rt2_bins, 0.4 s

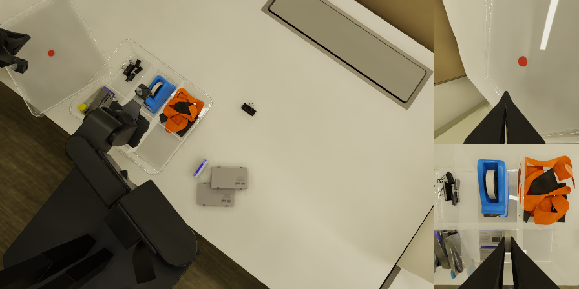R 438 19 55, 34 0 -94, 0 -100 0, 9. L 431 412 53, 70 1 -71, -71 0 -70, 0. Camera 432 -232 832, 10 7 -99, 60 -80 0

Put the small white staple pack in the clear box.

0 127 129 128 128 129 128 200 128 128 128 128 128 128 255
